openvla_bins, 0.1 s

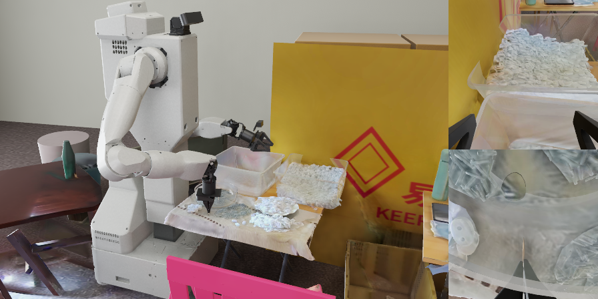R -66 263 1875, -2 93 37, 100 4 -6, 1. L 221 -13 2141, 88 45 -16, -33 33 -88, 89. Camera 902, 0 -94 -34

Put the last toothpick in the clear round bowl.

128 124 127 130 128 127 0 128 128 128 128 128 128 253
